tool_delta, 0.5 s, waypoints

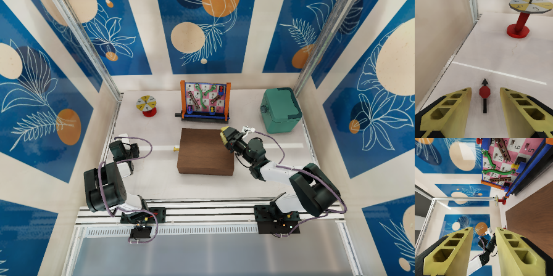R 63 763 468, -68 2 73, 1 100 -1, 34. L -419 917 474, -24 59 77, 96 2 29, 44. Camera 973, -1 87 50, 100 1 0

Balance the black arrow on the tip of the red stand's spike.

R500500500500500500501 L511500493499509500502
